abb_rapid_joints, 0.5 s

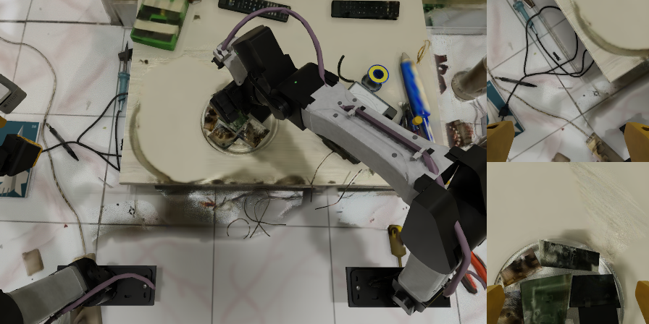R joints 39 116 92 -30 -2 -4, 404 30 116, 44 41 -80, 69 -72 1, 92. L joints 30 82 86 -84 21 63, 258 393 228, 32 -22 -92, -56 -83 0, 77. Camera 83 16 743, 25 0 -97, 1 -100 0
T_ROB_R: MoveAbsJ [39.3,116.1,92.2,-29.5,-1.5,-3.8], vmax, fine, tool0;
T_ROB_R: g_MoveTo 91.8;
T_ROB_L: MoveAbsJ [29.9,82.2,85.9,-84.0,20.8,62.9], vmax, fine, tool0;
T_ROB_L: g_MoveTo 76.8;

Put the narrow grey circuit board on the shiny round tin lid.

T_ROB_R: MoveAbsJ [40.3,97.0,75.6,-31.3,-0.7,-2.5], vmax, fine, tool0;
T_ROB_R: g_MoveTo 92.4;
T_ROB_L: g_MoveTo 76.7;
